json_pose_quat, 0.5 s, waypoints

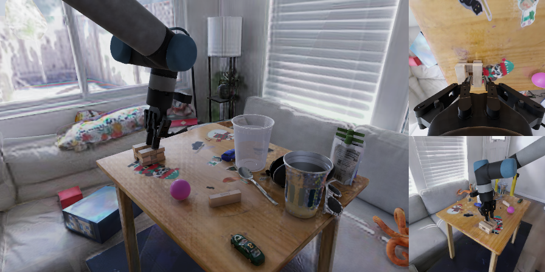R 525 170 68, -27 5 -96, -18 -98 0, 32. Camera 126 -455 388, 65 66 -39, 71 -71 -2
{"arm": {"position": [0.525, 0.170, 0.068], "rotation": [0.011, -0.987, 0.088, 0.135], "gripper": 0.032}}

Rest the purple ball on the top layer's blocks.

{"arm": {"position": [0.527, 0.170, 0.092], "rotation": [0.011, -0.987, 0.088, 0.133], "gripper": 0.071}}
